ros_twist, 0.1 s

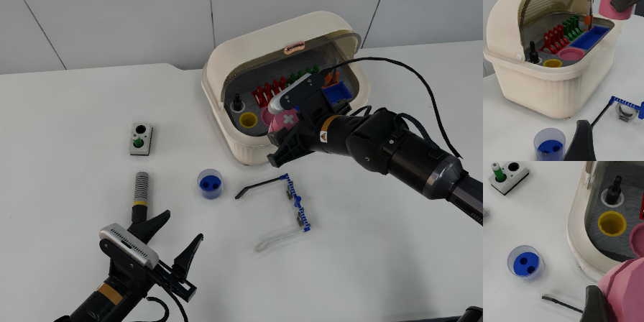R 368 -75 263, 54 38 -75, 56 -83 -1, 51. L 212 121 244, 72 -64 -25, -66 -75 0, 60. Camera 9 43 896, 43 -5 -90, -11 -99 0

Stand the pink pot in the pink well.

right_twist: {linear: {x: 0.191, y: -0.016, z: -0.164}, angular: {x: -0.17, y: 0.27, z: -0.26}}
right_gripper: {position: 0.046}
left_twist: {linear: {x: 0.000, y: 0.000, z: 0.000}, angular: {x: 0.00, y: 0.00, z: 0.00}}
left_gripper: {position: 0.060}
